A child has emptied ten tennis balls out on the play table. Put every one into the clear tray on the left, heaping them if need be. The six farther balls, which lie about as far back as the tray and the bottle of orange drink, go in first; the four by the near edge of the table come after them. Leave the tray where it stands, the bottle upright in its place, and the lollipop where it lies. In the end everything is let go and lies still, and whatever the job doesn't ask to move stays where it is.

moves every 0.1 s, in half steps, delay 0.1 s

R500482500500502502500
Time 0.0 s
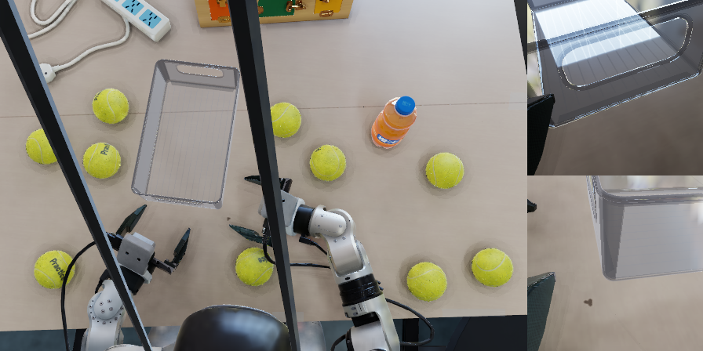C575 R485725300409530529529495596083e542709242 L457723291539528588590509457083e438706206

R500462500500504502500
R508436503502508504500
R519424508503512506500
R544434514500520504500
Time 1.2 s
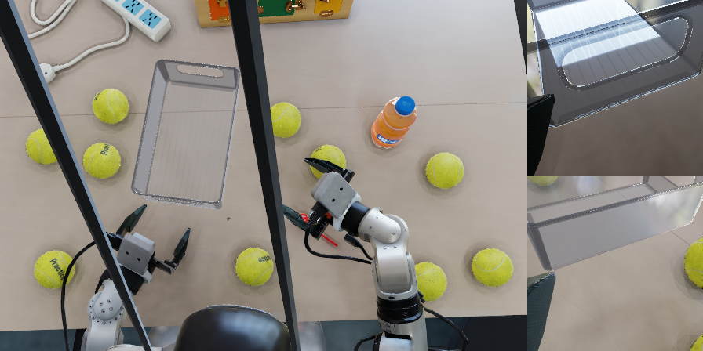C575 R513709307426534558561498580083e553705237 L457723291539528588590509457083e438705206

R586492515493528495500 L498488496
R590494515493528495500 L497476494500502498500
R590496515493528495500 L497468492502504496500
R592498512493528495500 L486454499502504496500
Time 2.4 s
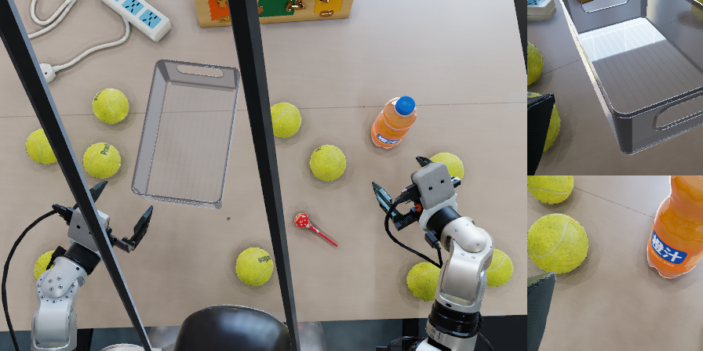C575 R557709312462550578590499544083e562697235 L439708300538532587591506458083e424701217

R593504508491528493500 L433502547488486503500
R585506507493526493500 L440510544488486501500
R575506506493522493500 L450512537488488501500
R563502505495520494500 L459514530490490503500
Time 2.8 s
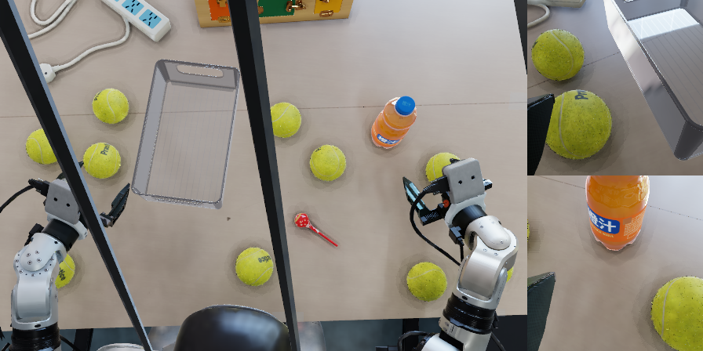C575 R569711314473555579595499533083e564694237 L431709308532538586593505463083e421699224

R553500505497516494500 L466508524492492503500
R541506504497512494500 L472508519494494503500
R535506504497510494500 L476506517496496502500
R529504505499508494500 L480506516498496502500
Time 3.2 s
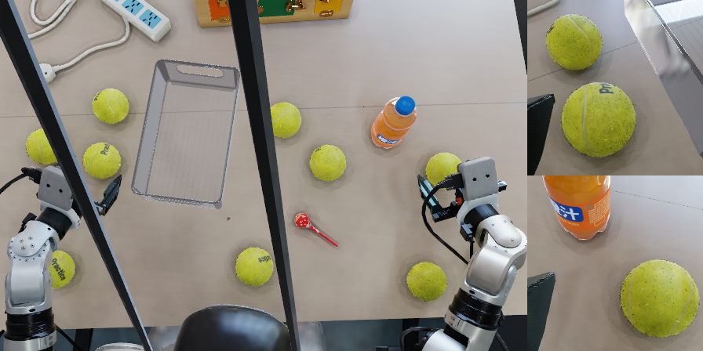C575 R574713314478557579596499528083e564693238 L428712310530542585594503465083e420698228

R527504505499508494500 L482502516498496504500
R525504505500506496500 L484500516500496504500
R523504506500506496500 L484500516500496504500
R523504504500506496500 L483500514
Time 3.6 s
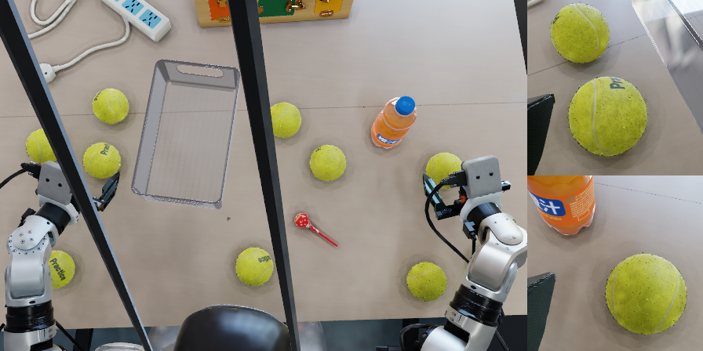C575 R577715315481558579597498525083e564693239 L426714312529544585594503466083e419698230

R518500502500506496500 L487496511
R512496501 L489490509
R510494501 L491486507
R510492501 L491486507
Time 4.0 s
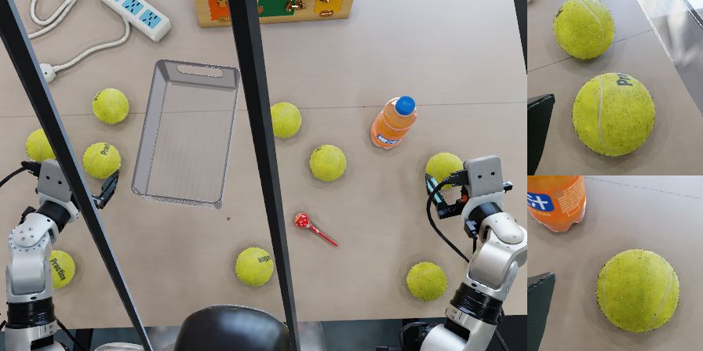C575 R578716315482559579597498523083e564693239 L426715313529545585594503467083e419698231

R508492501 L491486507
R508492501 L491486507
R508494499 L492488505
R506494499 L496492502
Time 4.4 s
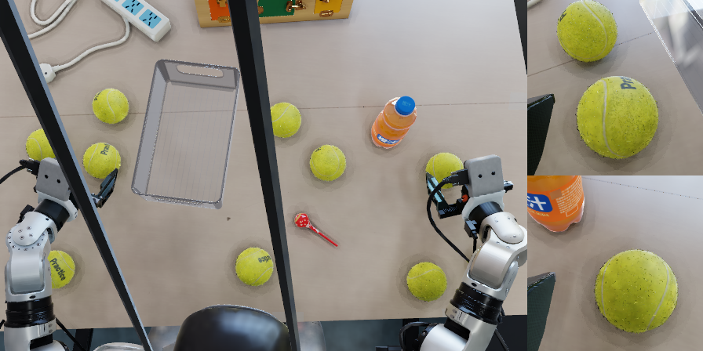C575 R578716315483559579597497523083e564693239 L425714313528544585594504467083e419698231

R506494499 L498496502
R504496500 L498498500
L500498500
hold
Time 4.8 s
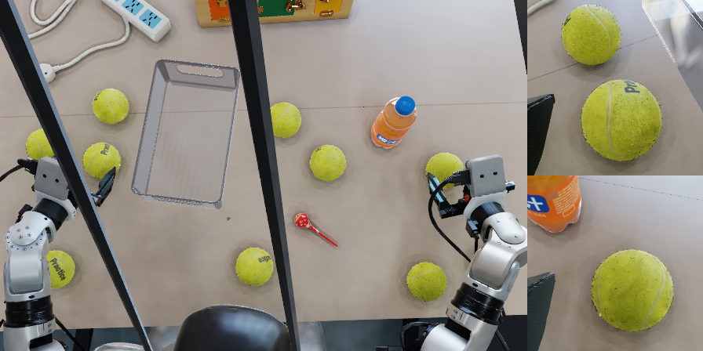C575 R579716315484558579597497523083e564693240 L425713314528544586594505467083e420698232

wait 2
R503528512 L501528510
R506556521 L500554522
R504554518 L500550520
R499564514 L504560518496500500500
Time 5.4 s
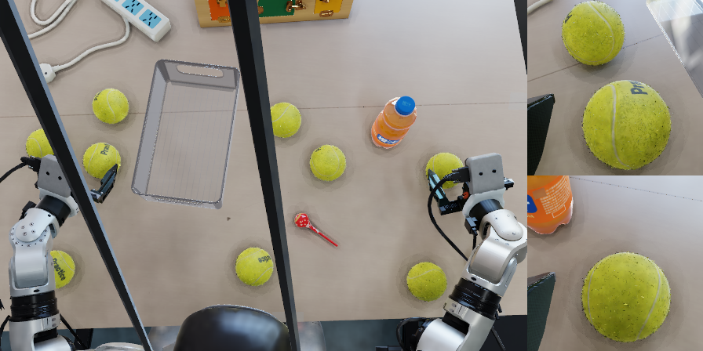C575 R580721318484558580598496522083e563693242 L424719316527543586595505468083e421700234

R494572519 L508566521
R494562517 L508558519
R497544506 L505542510
R496524500498498498462 L506522501498502502462
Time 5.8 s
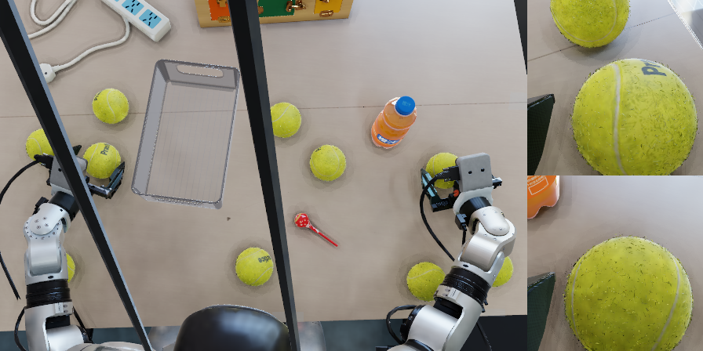C575 R580730320485558580598496522076e560694246 L425728320527544586595505468076e423703237

R492514501498498500462 L508510501498502500462
R490508503498498500476 L508504501500502500475
R490508501498498502483 L508504501500502498483
R490508501498498502483 L506504501500502498483
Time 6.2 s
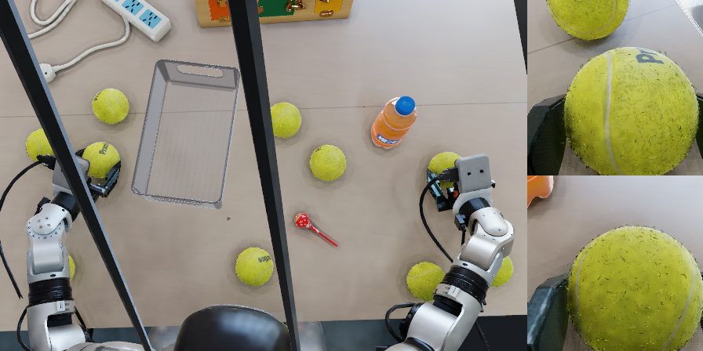C575 R581730320485558580598495522062e560693247 L425728320527545585594505468062e424703238

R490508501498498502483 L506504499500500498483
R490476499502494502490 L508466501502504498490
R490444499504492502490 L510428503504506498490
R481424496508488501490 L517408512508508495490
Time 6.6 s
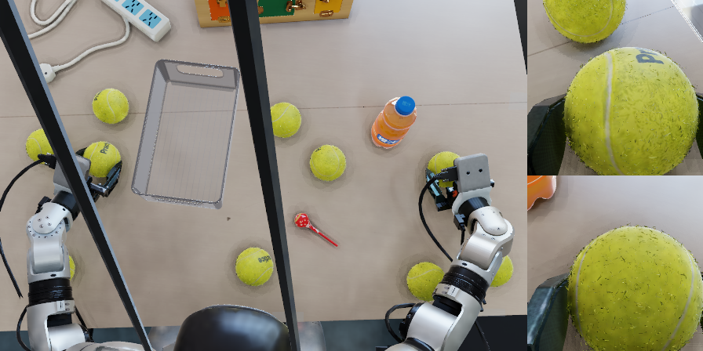C575 R579726320482558580597496525062e561693245 L426722320529544585594506466062e423702239

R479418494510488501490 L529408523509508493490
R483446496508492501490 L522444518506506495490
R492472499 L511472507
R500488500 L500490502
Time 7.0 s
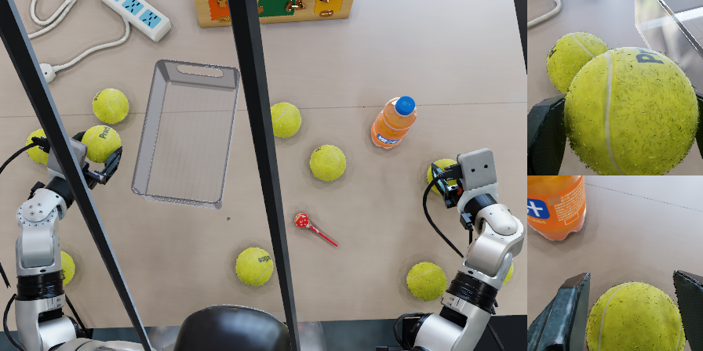C575 R576718320479555581596495529045e562693243 L429714322532542585593504462062e421699240

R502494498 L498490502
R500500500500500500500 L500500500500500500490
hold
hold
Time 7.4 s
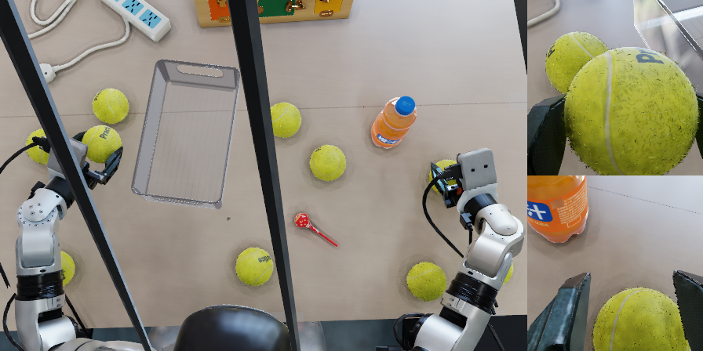C575 R576718320479555581596495529045e562693243 L429714322533542585593504462062e421699240

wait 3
R500500500500500500538
R500500500500500500538
R500500500500500500524
R500500500500500500505
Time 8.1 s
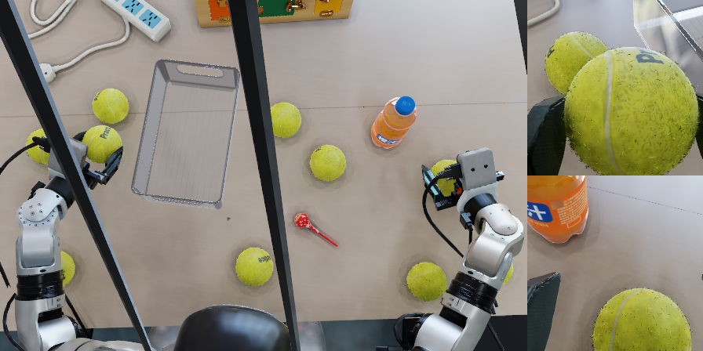C575 R576718320479555581596495529082e562693243 L429714322533542585593504462062e421699240

hold
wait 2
R510514499
R518528498
R519552492
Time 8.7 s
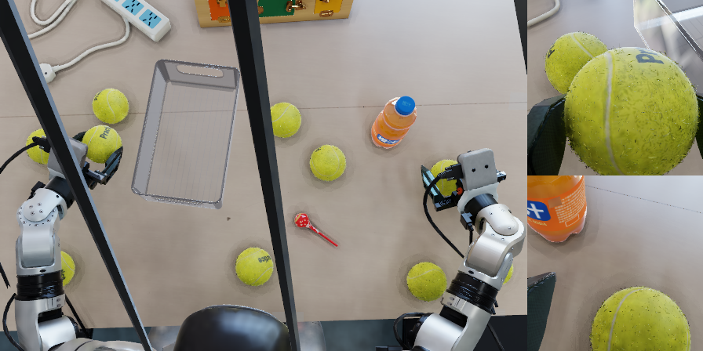C575 R578721320479555581596495528082e562693244 L429714322533542585593504462062e421699240

R514572484
R509556487
R507538489
R503522494
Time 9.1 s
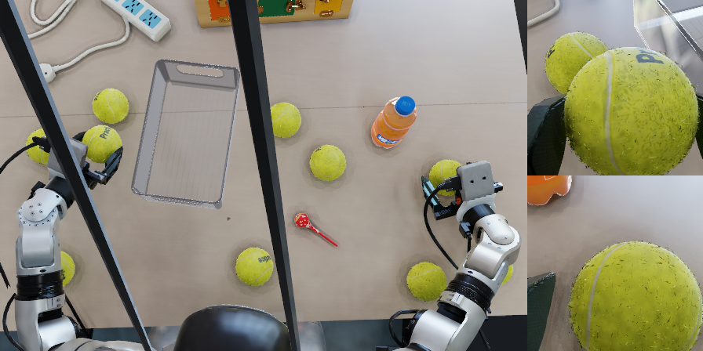C575 R580729318479555581596495528082e561694244 L429714322533542585593504462062e421699240

R500514496500500498462
R498508498500500498462
R496502500500498498477
R498502500500498500483
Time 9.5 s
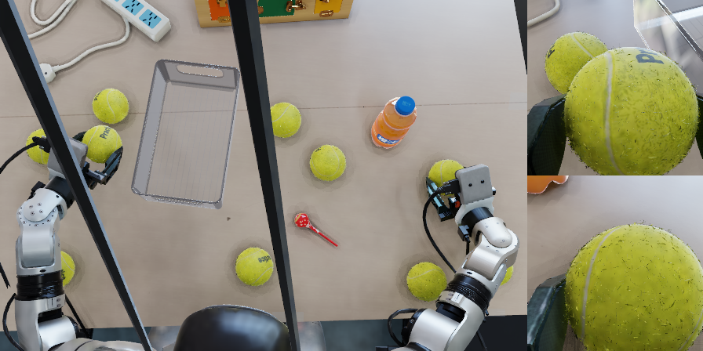C575 R580731317479555581596495528062e561694245 L429714322533542585593504462062e421699240

R498502500500500500483
R500502498500500500483
R498470498502496500490
R496438498504494500490
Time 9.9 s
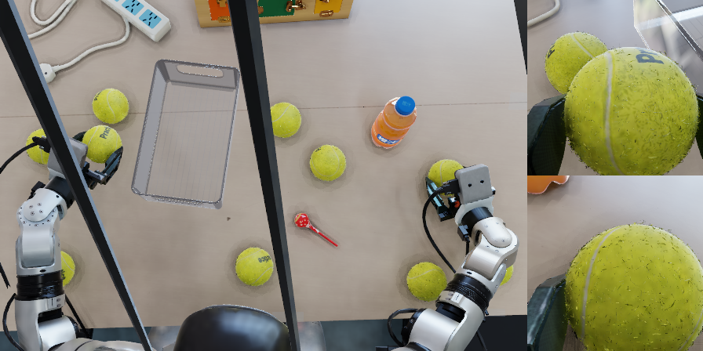C575 R580729317478556580595495529062e562694243 L429714322533542585593504462062e421699240

R486420499508492501490
R478420500510492503490
R484448500508494503490
R494470501
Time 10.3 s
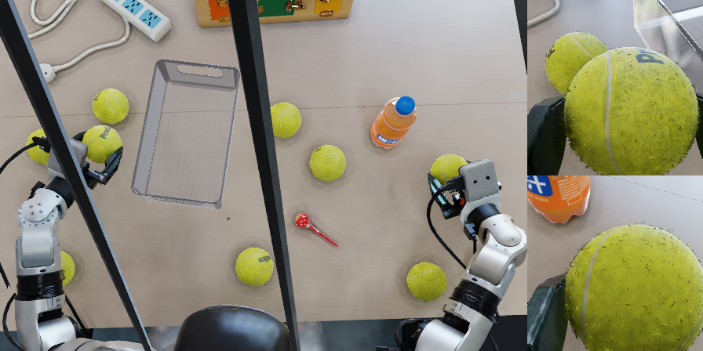C575 R577720317475553581594494533062e563694241 L429714322533542585593504462062e421699240

R502484500
R504490500
R506490499
R506490499
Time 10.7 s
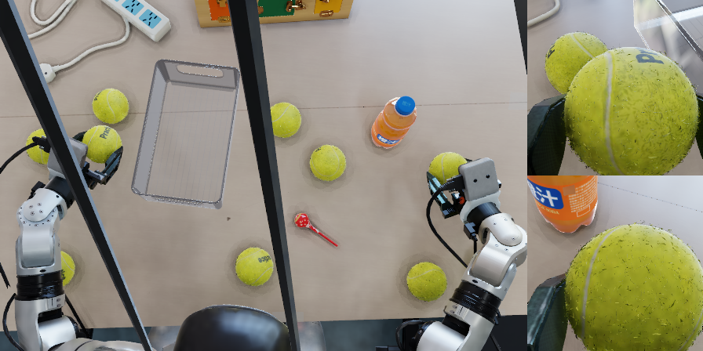C575 R577719317474552581594494534062e563694240 L429714322533542585593504462062e421699240

R504494500
R502496500
hold
hold
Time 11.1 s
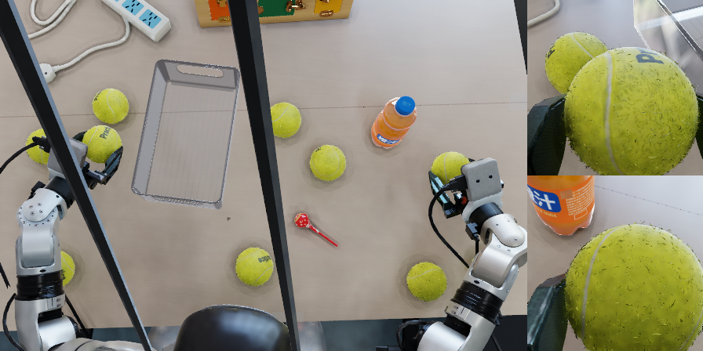C575 R577718317474551582594494533062e563693240 L429714322533542585593504462062e421699241

hold
L516486520502496502490
L532472541507492505490
L534476537505494506490
R488498499500498500490 L536482536503492506490
R476498499500494502490 L541478542503488508490
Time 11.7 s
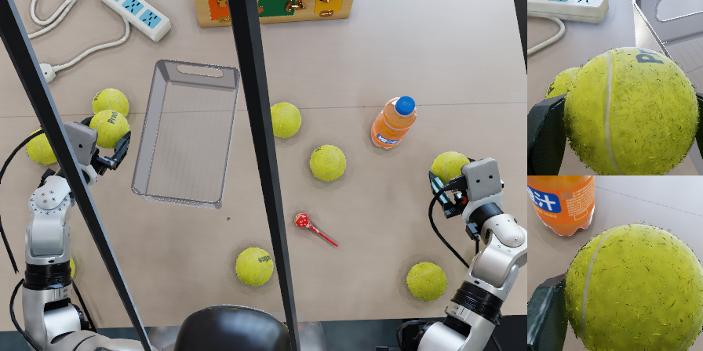C575 R577718317474551582594494534062e563694240 L434709329527539588594508467062e423699247

R468496497500492504490 L552470551507488509490
R445496496501488508490 L554478551505484512490
R425496494501484510490 L556486552503482514490
R415492495501482512490 L556486552501482514490
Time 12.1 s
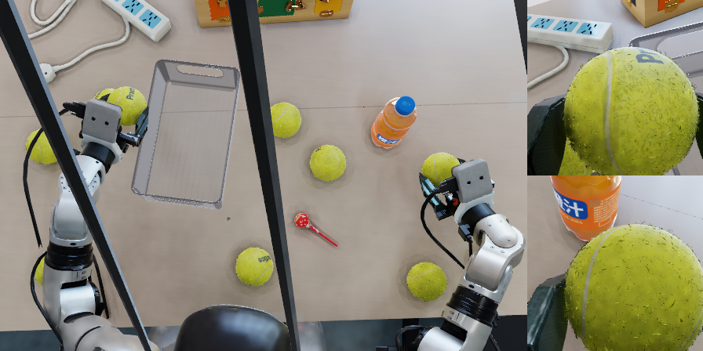C575 R568717316467550580592497540062e563695238 L444703339518536592596514476062e430700256

R413488497501480512490 L555508548498478518490
R413490497499480512490 L553532545494474521490
R415492497499482510490 L553542541494474521490
R413492499499482510490 L540550536494474521490
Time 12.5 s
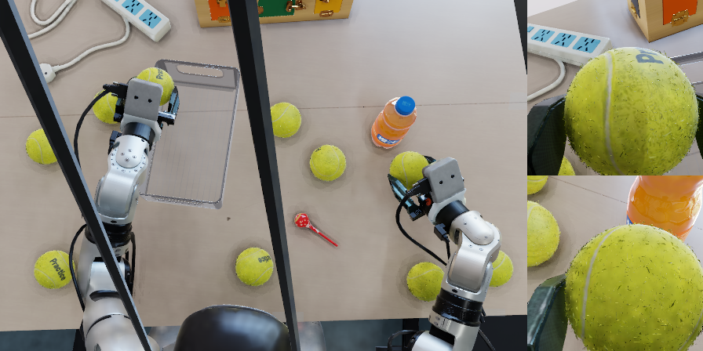C575 R554714315455547576586502550062e561698238 L454706347502538592597522489062e440701264

R412490503499482510490 L531560531492476521490
R414490507499482510490 L527562527494478521490
R415488511499484508490 L520552520496482519490
R415490513499484508490 L514540515497486514490
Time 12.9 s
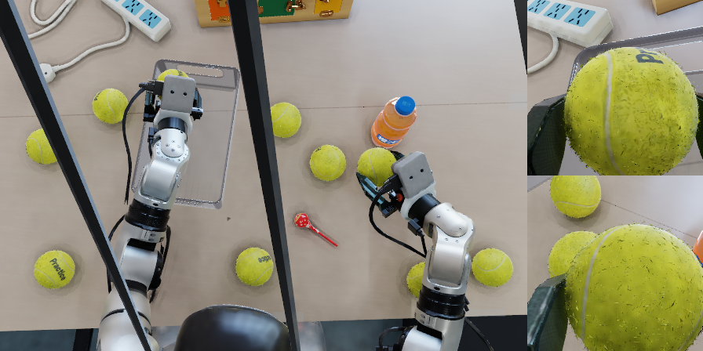C575 R538711317444543571580506560062e557700241 L458720351483544588595531503062e451701269

R415490515499484508490 L509534511497490512490
R417490517499484508490 L509520509499494510490
R415492517497484508490 L513504509503498510490
R415494515495484507490 L515492508505502508514
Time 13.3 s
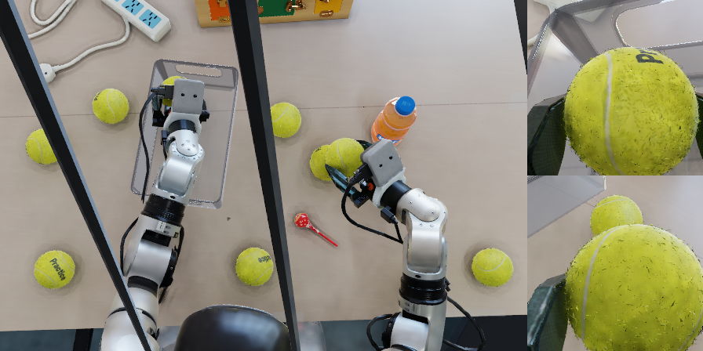C575 R525708320436540566574509566062e554700246 L457725351477546586593535507062e454700269

R415498515495486507490 L517486508505504506509
R415500513492486505490 L518458502506506501505
R413498513492486505490 L517434494510506497500
R417498515492488505490 L519420490512508495500
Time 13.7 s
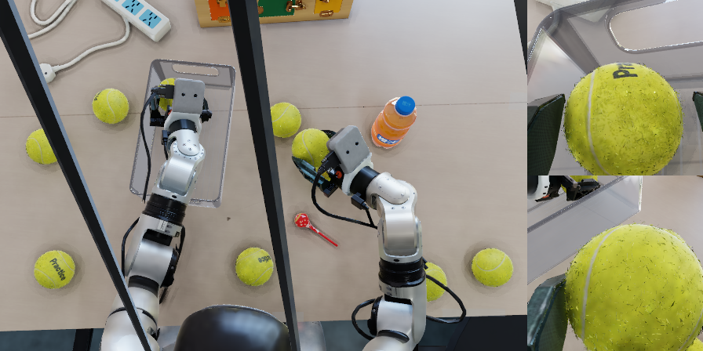C575 R511706322430539559568513572062e548700252 L457721351476543587593535508070e454701269

R415500511490488503490 L499428486511506491512
R414500509490490501490 L478434482511506489512
R414500509490490499490 L470438479511506487507
R414502505490490499490 L463450478509504487500
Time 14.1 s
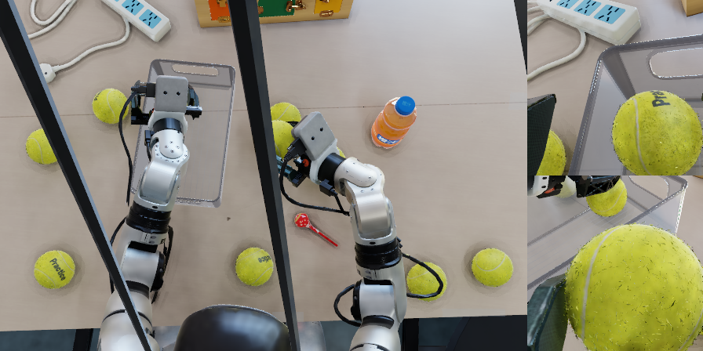C575 R495705324424540552562519576062e540697259 L450710348480539590596527510082e447702266

R414502503488490499490 L455464475507504487500
R413502499488490497490 L447474475505502489500
R415508497485492495490 L445482474505502489500
R413514491483494494490 L445490472503502490500
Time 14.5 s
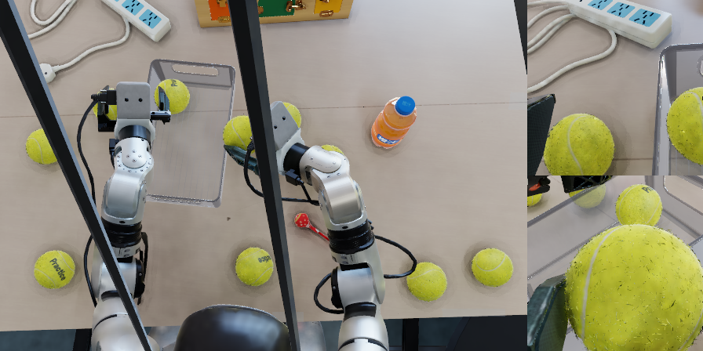C575 R482704325422542546559524577062e532695263 L439707343481539590597521512082e440703262

R414516489483496494490 L445494470501500490500
R416520485483496492490 L444496468499500490500
R418526480481496490490 L442500466499498490500
R419528476479498490490 L442504466497498490500
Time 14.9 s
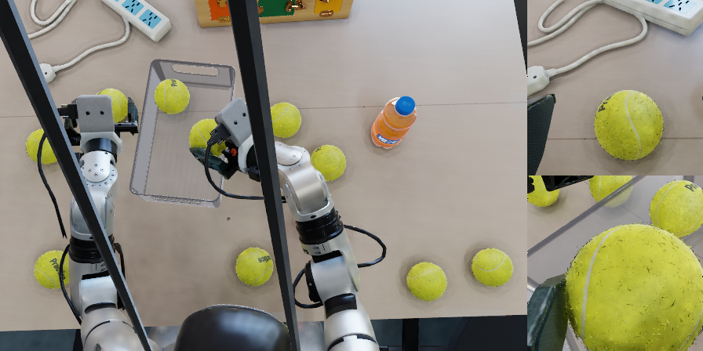C575 R468707323423549540558531575062e522692266 L426708337480541589598516514082e433703256

R427536471479500488490 L442504466497498490500
R432544469478502486490 L440506464495496492500
R434546467478502484490 L442510462495496492500
R449550475482504486490 L442514462493494491500
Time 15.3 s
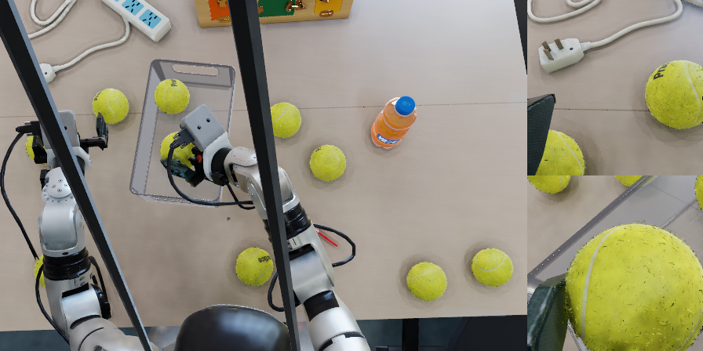C575 R457714318426559533561538569062e514689266 L414709329479545587598512517082e428702250

R464552482487504487490 L440520462491494489500
R470552487491504489490 L438522462489494489500
R477540488495502490490 L445532470489494491500
R483530490497502492490 L454540479491494493500
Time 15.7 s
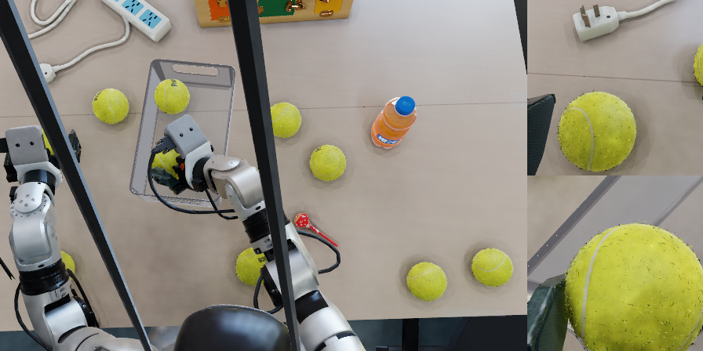C575 R453723316431565531566540563062e509686265 L403713323478551583597508521082e424701245

R487514493502498496514 L473532489495496494500
R487504493504496496509 L487516495
R485498492504494498506 L496504498
R487498491504494496500 L498504498
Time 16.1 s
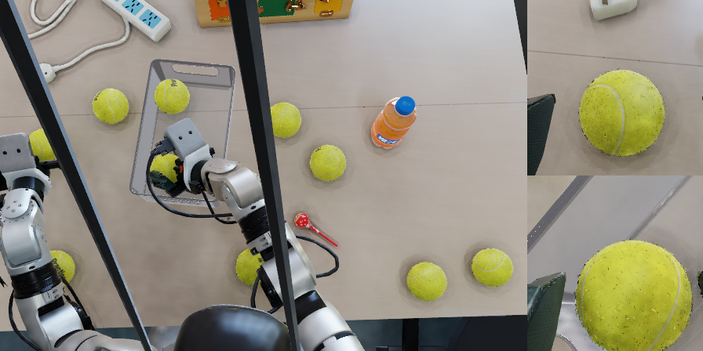C575 R453725316432566532568541561071e508685265 L400716322479552582597505522082e423700244

R487498491504494496500 L500504498
R487498491504494496500 L500504498
R495478490506490497500 L500504500
R501462492506490499500
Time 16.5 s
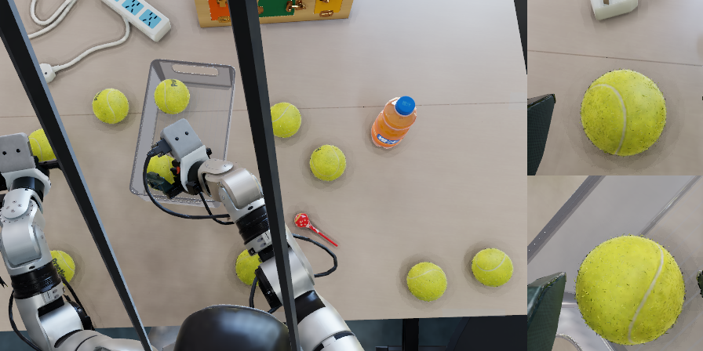C575 R452723315432566531566539564071e508685265 L399716321478553582597506523082e423700244

R503452494506488501500
R506464495504492502500
R508472497502492502500
R508474499504494504500
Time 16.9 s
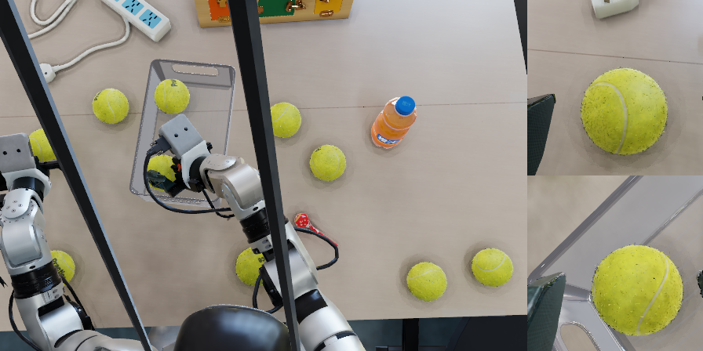C575 R453717315430565530563537568071e509685266 L399717321478553582597506522082e423700244

R510482499
R506482499504496502500
R508486499502496502500
R508486499502496502500
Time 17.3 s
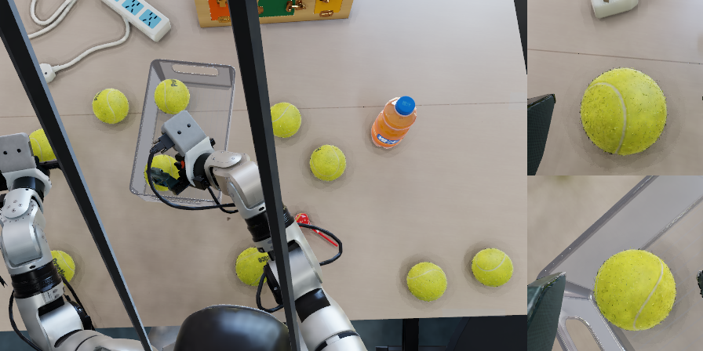C575 R455714316429564530562536570071e511686266 L400717321478553582597506522082e423700244

R508486499502496502500
R504492498
R502496498
hold
